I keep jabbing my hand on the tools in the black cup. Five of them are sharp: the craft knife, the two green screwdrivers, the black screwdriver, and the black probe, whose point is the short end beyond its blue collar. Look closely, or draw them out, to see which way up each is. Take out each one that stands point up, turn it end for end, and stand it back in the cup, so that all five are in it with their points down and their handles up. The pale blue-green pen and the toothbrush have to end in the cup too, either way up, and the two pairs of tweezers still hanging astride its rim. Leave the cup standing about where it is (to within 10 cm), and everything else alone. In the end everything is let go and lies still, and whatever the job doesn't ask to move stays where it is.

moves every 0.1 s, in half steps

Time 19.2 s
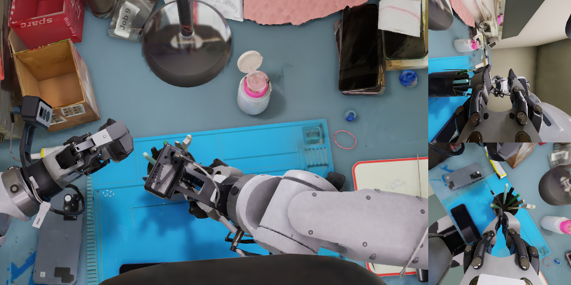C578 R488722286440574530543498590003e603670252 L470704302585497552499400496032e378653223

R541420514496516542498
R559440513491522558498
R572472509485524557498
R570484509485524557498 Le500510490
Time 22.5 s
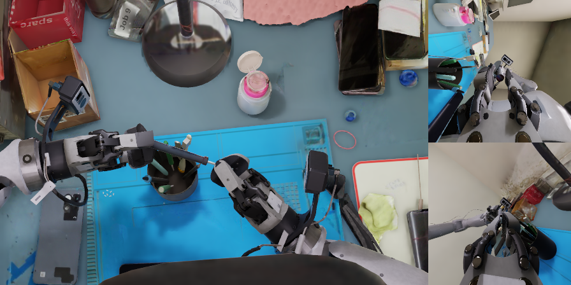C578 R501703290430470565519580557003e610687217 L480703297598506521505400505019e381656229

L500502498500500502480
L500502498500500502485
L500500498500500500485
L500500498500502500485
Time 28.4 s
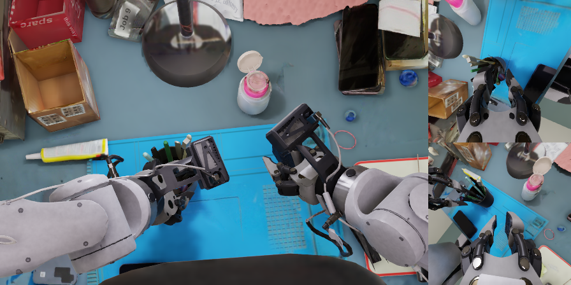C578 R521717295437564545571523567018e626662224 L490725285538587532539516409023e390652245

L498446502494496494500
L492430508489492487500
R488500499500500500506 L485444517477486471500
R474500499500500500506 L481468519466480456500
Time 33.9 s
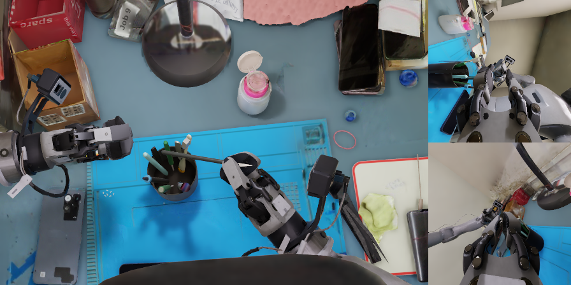C578 R505701291436483575536580549005e610688204 L471704300598499520499400497023e384662226

R476522497499522558495
R466508502498514540495
R463498510497506520495
R480490509502502510495
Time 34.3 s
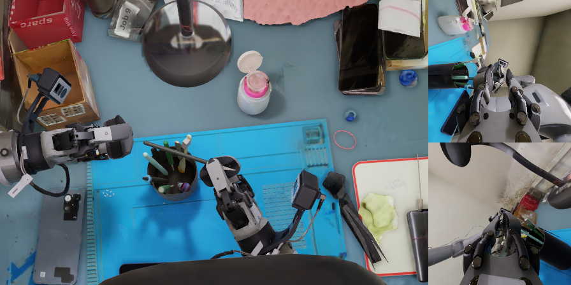C578 R499703292452467581516588545005e594698201 L471704301598498520499400496023e384663226

R494494506e484506493
Re492502492
hold
hold
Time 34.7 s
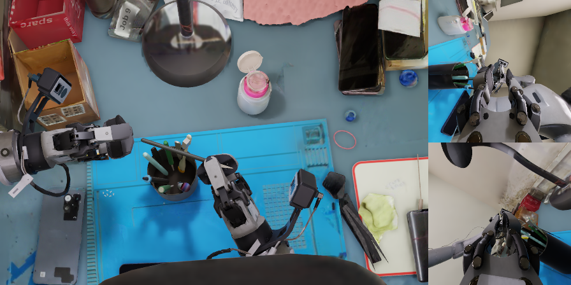C578 R499703292452466581515588546005e593699200 L472704301598498520499400496023e384663226

hold
L514498495500500502500
L529498489500500504500
L541498482
L547500482
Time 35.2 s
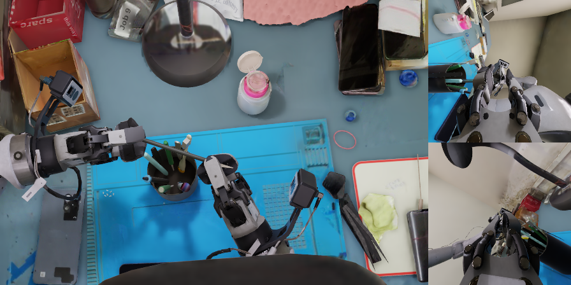C578 R499702292453466581515588546005e592699200 L478703299598500520500400496023e384663226

L533502486
L516502491
L502502498
hold
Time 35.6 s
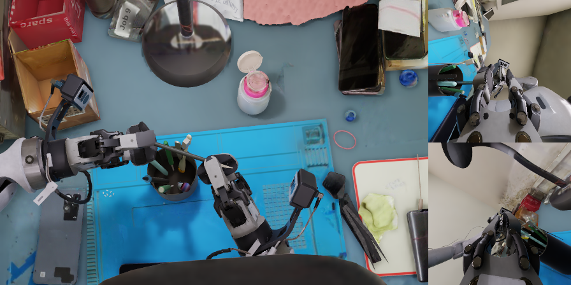C578 R499702292453466581515588546005e592699200 L480703298598499520500400496023e384663226

L502502498500500502477
L502502498500500502477
L500500498500500500489
L500500500500500500494
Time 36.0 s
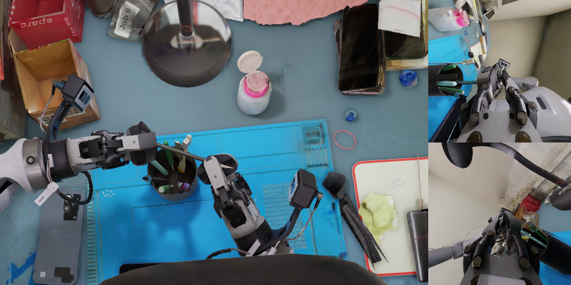C578 R499702292453466581515587546005e592699200 L481704298598500520501400496006e384663226

L500500500500500500494
L500500500500500500494
R500502500498500500518
R500502500498500500518
R500500500500500500513
hold
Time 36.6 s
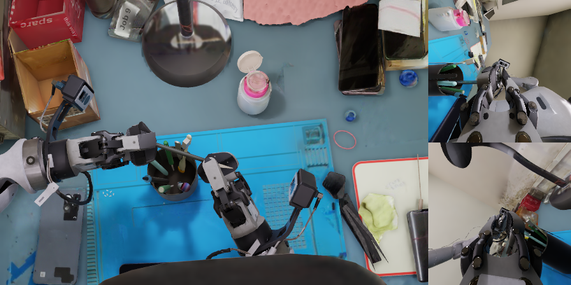C578 R499703292453466581515588545021e593699200 L481704298598500520501400496006e384663226

hold
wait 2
R514500495
R528500491
R563504489496494498500 L486508505502500502494
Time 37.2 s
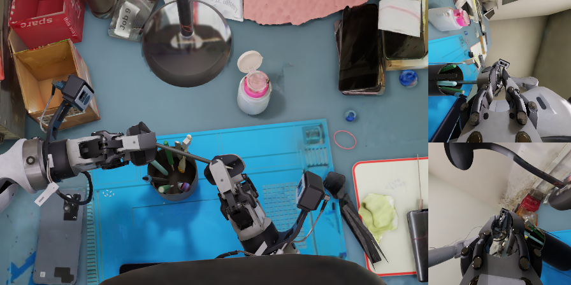C578 R503702291452466581514588545021e597696200 L480704298598500520501400496006e384663227

R589506488494486498500 L472516509504502504494
R582508498486464495500 L459512522515508527494
R562510509478444493500 L454502532526514545494
R549500522480438493500 L470480531535516556494
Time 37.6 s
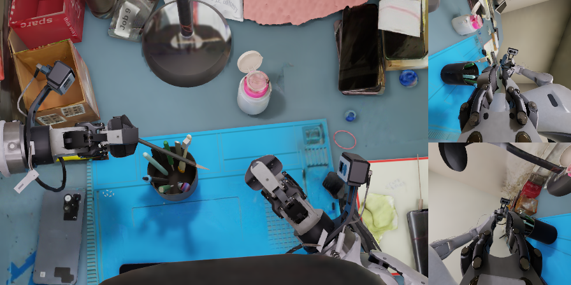C578 R516704291429476566501594535021e615683206 L473707301597521513523404483006e382658228

R541500530480438491500e555432567 L493474522539518560494
R531502532482444491500e525458559 L515470511539522558494e491466512
R526498535484448495500 L524476505537522560494e499478516
R520498535490466498500 L536482494535520556494
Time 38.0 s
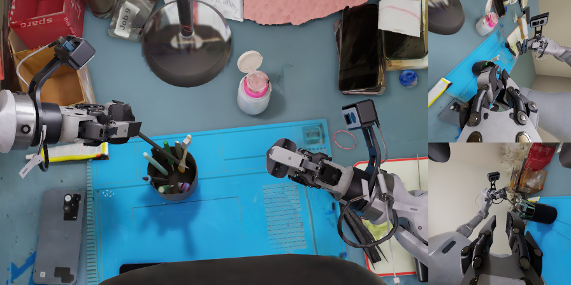C578 R521705295408486536493598520021e621674217 L474705303580560511558432455006e381651231

R514500535496482498500 L545488488536520550494
R503500516498492498500 L537496486524516535494
R500500508 L529498489515510521494
L512500497506504510494
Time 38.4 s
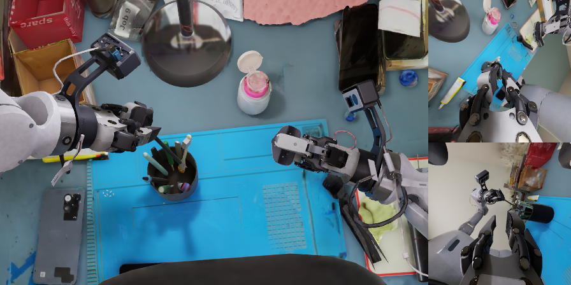C578 R522705298406488531493598518021e620675221 L480704301565574515566454441006e382649236

L506498496
hold
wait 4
L502506498506502508494
L504512496509504514494
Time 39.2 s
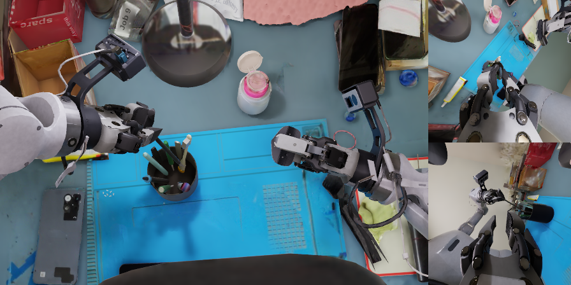C578 R522705298406488531493598518021e620675221 L480705301562577516568459439006e384649238

L527512483519508531494
L543516476526510545494
L568524461532516552494
L572540459533516558494
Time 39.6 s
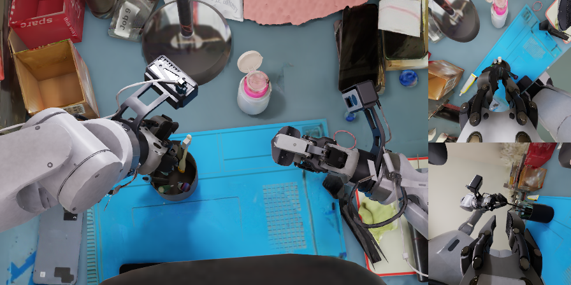C578 R522705298406488531493598518021e620675221 L488711297533590530573496432006e392650247

L556562467518514535494
L531578485508510510494e539544514
L502572500e514546491
L502552492
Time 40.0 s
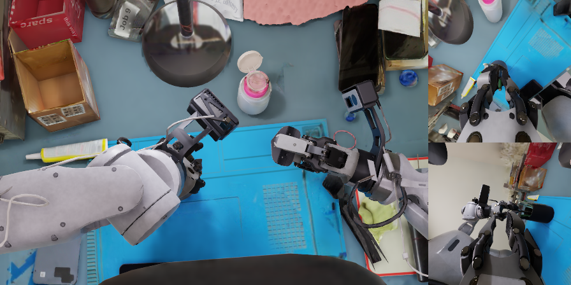C578 R522705298406488531493598518021e620675221 L493723294525591534569508428006e401655254

L502524498
L500512498
L502504500
hold
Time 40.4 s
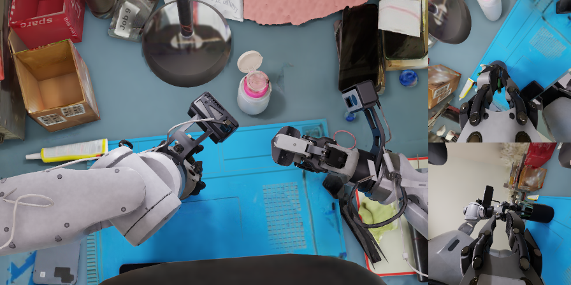C578 R522705298406488531493598518021e620675221 L493726294525591534569508428006e401656253

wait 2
L502500500500500500514
L502500500500500500509
L500500500500500500506
hold
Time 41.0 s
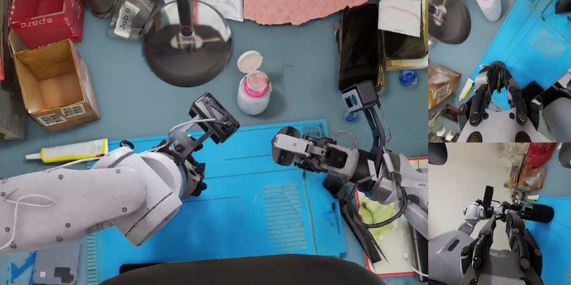C578 R522705298406488531493598518021e620675221 L494726294525591534569508428015e401656253

hold
hold
R484498503500500500506 L502484500
R466496506500500500506 L504466500
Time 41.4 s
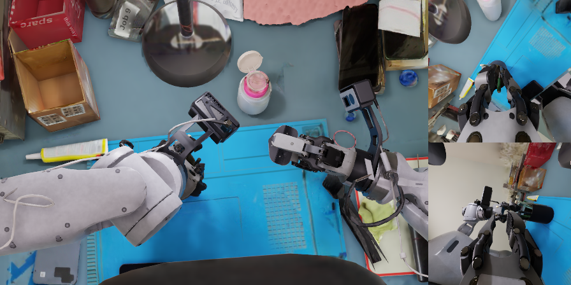C578 R520705299406488531494598518025e619676222 L494724294525591534569508428015e400656253

R429490511 L478446491496496498500
R405488517 L449436481492492494500
R417486512 L415464476489484489500
R444488507 L395496469483480487500
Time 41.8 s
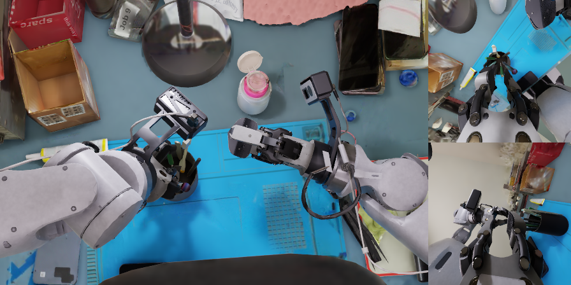C578 R505704301406488531493598518027e612681226 L482716290528592529574499433015e391651246

R474496505 L417520472484482491505
R492498502e490510498 L453524486490488494505e470508450
L484514491494496496500e491514478
L494506498
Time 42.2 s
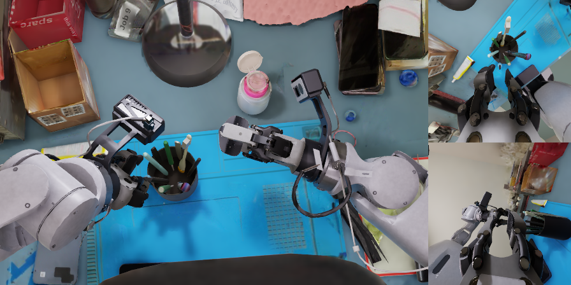C578 R502703302406488531493598518027e610683226 L473719287529592525579492439019e383651236

hold
hold
hold
L504516500
L506532502
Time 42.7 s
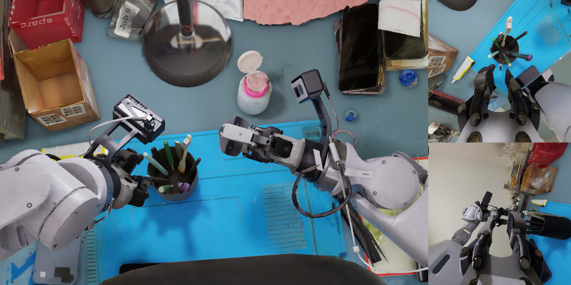C578 R502703302406488531493598518027e610683226 L473721287529592526579492439019e384652236

L510540500
L510542502
L508526500500500500495
L504512498500500502495
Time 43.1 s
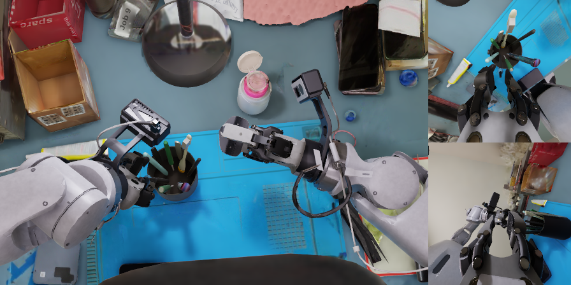C578 R503703302406488531493598518027e610683226 L474727288529592526579492439016e385655237

L504502498500500500494
L502502498500500500494
L502500500500500500495
L502500500500502500495
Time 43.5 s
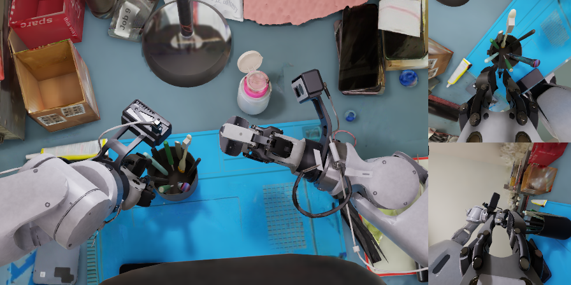C578 R503703302406488531493598518027e610683226 L475728288529592526579492439008e386655237

L502500500500502500495
L500500500500500500495
L500500500500500500495
L500500500500500500495
L502486502500500500496
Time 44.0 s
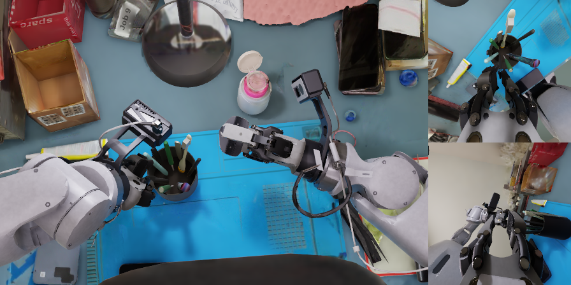C578 R503703302406488531493598518027e610683226 L475728288529592526579492439005e385655237

L506474502
L498440504500496490496
L488416501499494480496
L462424508496486460496
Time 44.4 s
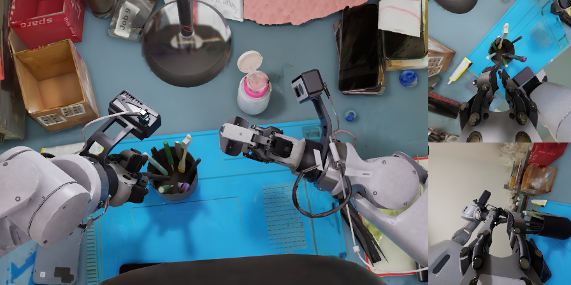C578 R503703302406488531493598518027e610683226 L474718287535591525579486441005e382651234

L446440507493478442496
L434468503491472441496
L440482501489472443496
L452494496487474441496
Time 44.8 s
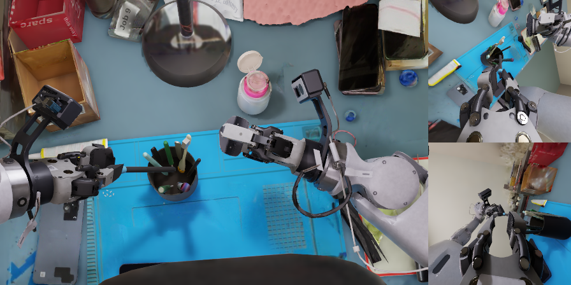C578 R503703302406488531493598518027e610683226 L466706288571564529569443456005e372641213

L458502496489474441496
L472512491487474441496
L483516489487474439496
L499520488487476439496
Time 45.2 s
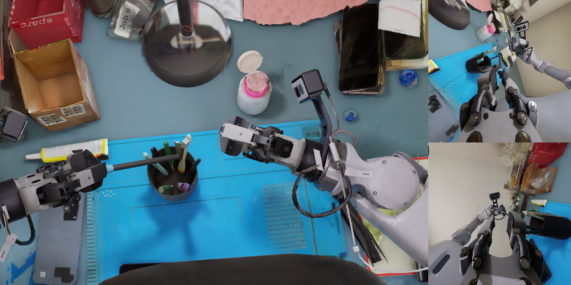C578 R503703302406488531493598518027e610683226 L462705288587529540542414471005e372641208

R500502500 L511524489485478439496e514572497
R500502500 L532512494487480445496e520582497
R500500500 L548500500490480449496
L546486504495490470496
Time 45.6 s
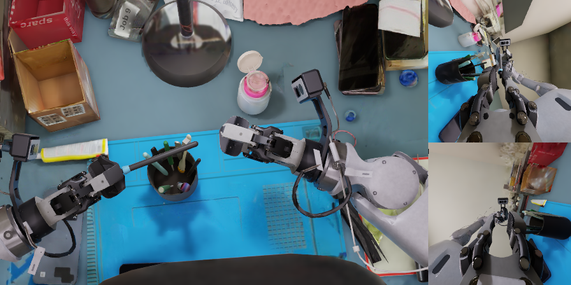C578 R503703302406488531493598518027e610683226 L469705287586499551511402481005e375655208

R502500500 L534486506496496490496
L516486505
L506490502
hold
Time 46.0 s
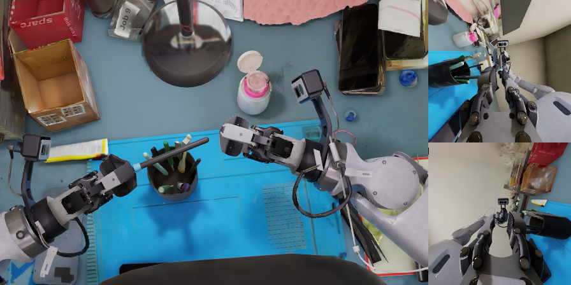C578 R503703302406488531493598518027e610683226 L472704288585497552508402482005e376657209

hold
R484500495500500502500
R469502486500500504500
R453502478
R445500475
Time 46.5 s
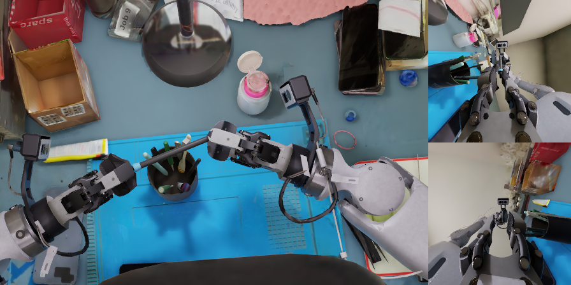C578 R497704300406487531492598518027e608686226 L472704288585497552508402482005e376657209

R463496482
R483496489
R494500498
R496500498
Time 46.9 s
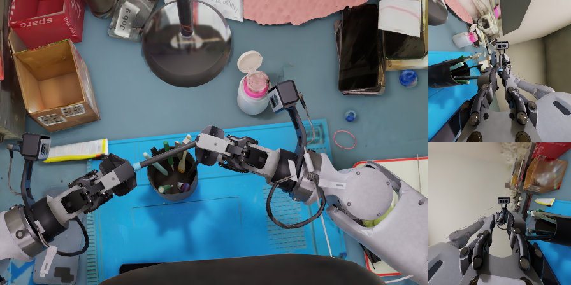C578 R493703298406486531491598518027e606687226 L472704288585497552508402482005e376657209

R496500498498500502473
R496500498498500500473
R498502498500500500485
R498500498500500500492
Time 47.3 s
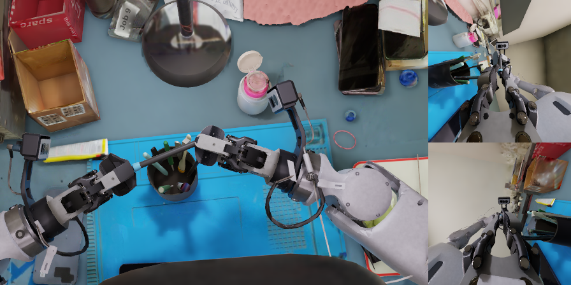C578 R493703298406486531491598518008e606687226 L472704288585497552508402482005e376657209

R498500498500500500493
R498500498500500500493
L502500498500500498517
L502500498500500498517
L500502500500500500513
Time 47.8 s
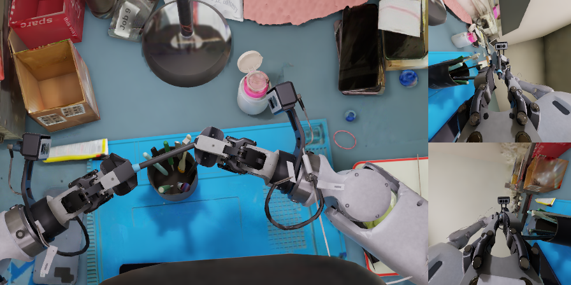C578 R493704298406486531491598518008e606687226 L472703288585496552507402481019e376657209

hold
hold
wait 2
L486500493
L475500487
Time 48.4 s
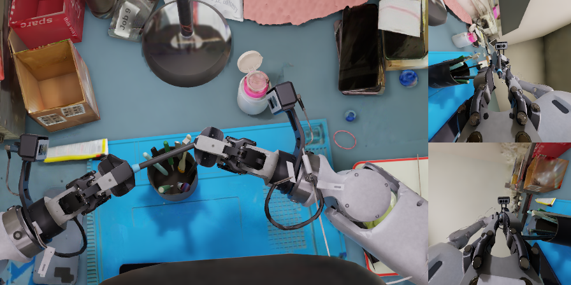C578 R493704298406486531491598518008e606687226 L470703287585496552507402481021e375655208

R510508506502498498493 L441502473
R519518511504496496493 L416502462
R525516523519490481493 L402510455
R525510531532484466493 L404510451e485450471
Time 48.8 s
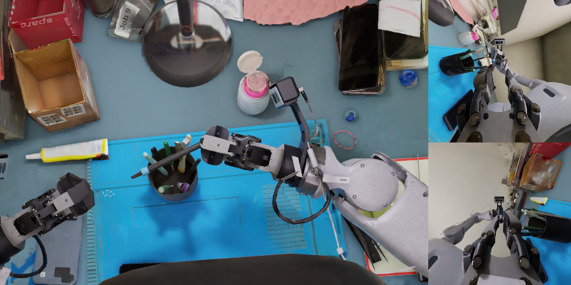C578 R495707299403492524499597526008e607685229 L454703279586495552507402480021e372647203

R514492535538480458493 L432510465496500502539e494478460
R503482526542476454493 L455508478498498502539
R489476515544474454493 L479502489500498500526
R481476511544474456493e490474548 L490504496498498500508
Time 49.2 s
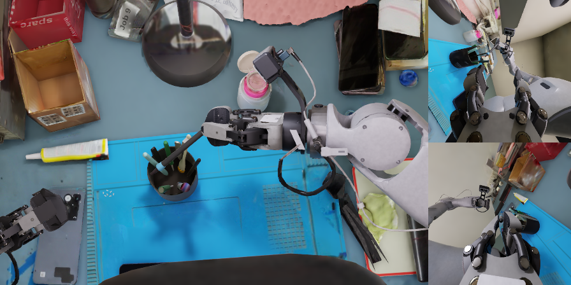C578 R496706303402517510520584551008e608679238 L447704275586497552508402481058e372645197

R472482501544474456493e482480545
R462482494544474458493
R461490484540474460493
R461496482536476464493
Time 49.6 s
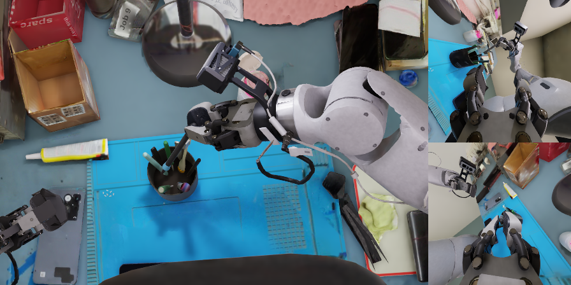C578 R489705301413550502531551580008e604674248 L446704275585497552508402482059e372645196

R471498485525484475493
R479496489517490485493 Le503510486
R490500494508494492493 Le503510486
R496498498
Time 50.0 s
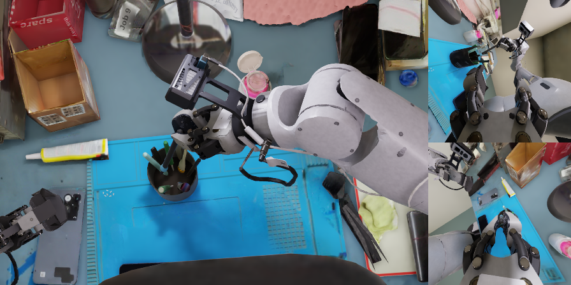C578 R485705299419558502530539587008e601672252 L446704275585497552508402482059e372646195

hold
hold
hold
hold
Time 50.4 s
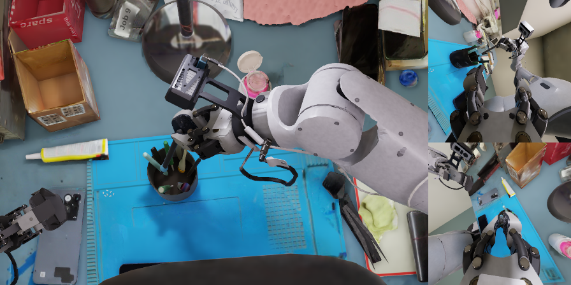C578 R485705299419558502530539587008e601672252 L446704275585497552508402482059e372646195

hold
hold
hold
R496502496504498494493
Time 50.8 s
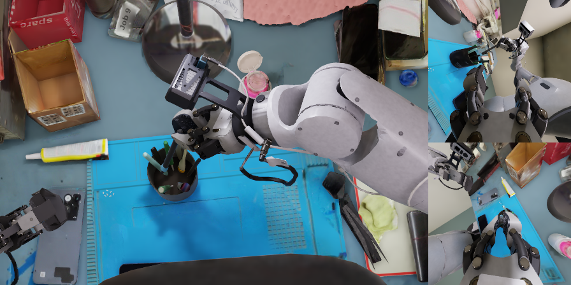C578 R486705299419559502530538587008e600672253 L446704275585497552508402482059e372646195

R490502494511494489493
R471508479525484475493
R458518468536478464493
R444538451540472458493
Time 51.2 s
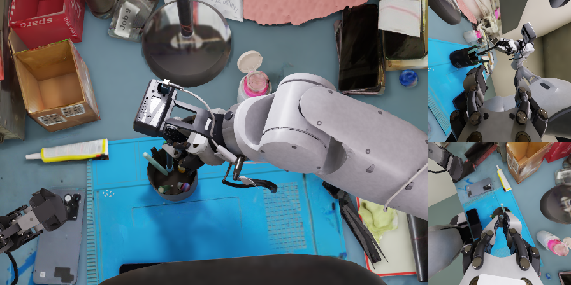C578 R482709297431572506528519594008e596670257 L446704275585497552508402482059e372646195

R441560447544470454493
R452572452532476468493
R464572462519482481493
R487562483509492488493e474526493
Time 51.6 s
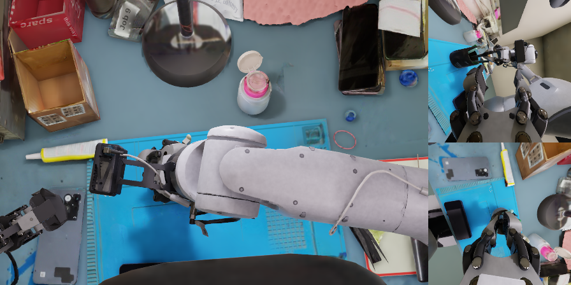C578 R474724289449585517513488598008e583670263 L446704275585497552508402482059e372646195

R492544490e489526487
R496524494
R498510498
R498502498
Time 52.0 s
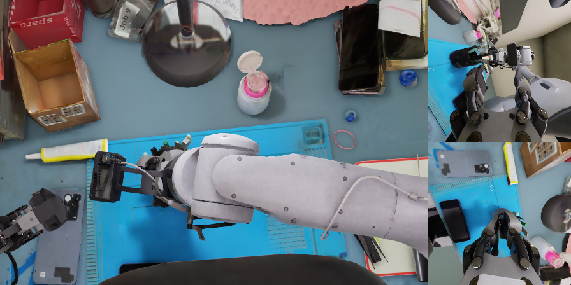C578 R473728289450585516512488599008e582673262 L446704275585497552508402482059e372646195

hold
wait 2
R498500498500500502514
R498500498500500502509
R500500500500500500505
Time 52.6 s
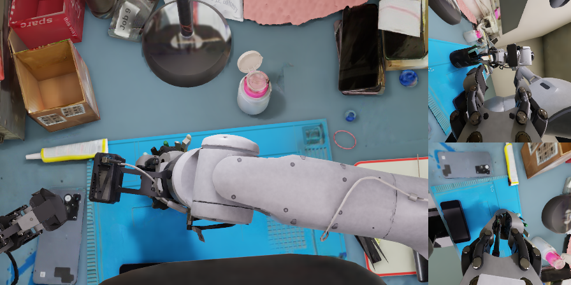C578 R473728288450585516512489599016e582674261 L446704275585497552508402482059e372646195

hold
hold
hold
R498488500
R496476500
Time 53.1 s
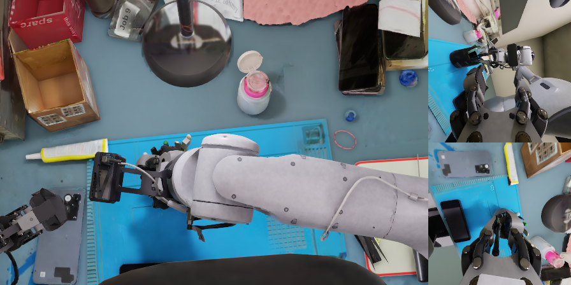C578 R473728288450585516512489599016e582673262 L446704275585497552508402482059e372646195

R502448496
R508428494
R552434501
R592452502
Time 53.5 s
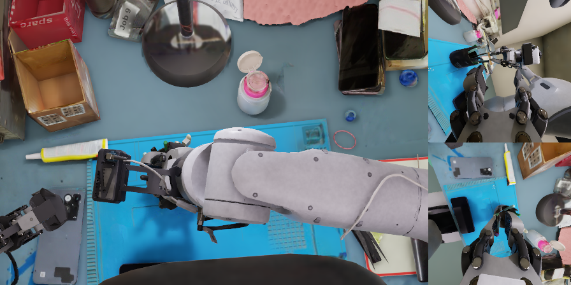C578 R479715287449585515511489599016e587669262 L446704275585497552508402482059e372646195

R608470505
R598476507
R570482505500502500540
R544486504500502500540
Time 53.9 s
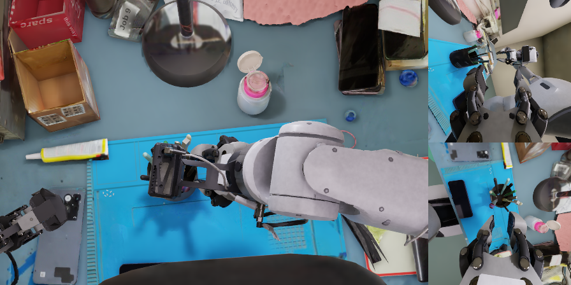C578 R496711287450585516512489599038e602665256 L446704275585497552508402482059e372646195

R518492501500502500531
R506498500502502500512
hold
hold
